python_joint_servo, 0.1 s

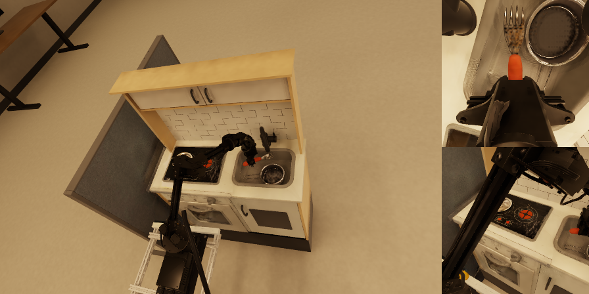R joints -28 41 -13 2 61 39, 370 -194 74, 1 1 -100, -93 -38 -1, 22. Camera -209 -495 980, 54 38 -75, 20 -93 -32
arm.servo_j([-0.489, 0.719, -0.235, 0.034, 1.059, 0.673])
arm.gripper.move(0.022)

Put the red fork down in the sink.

arm.servo_j([-0.490, 0.767, -0.216, 0.037, 0.996, 0.663])
arm.gripper.move(0.000)
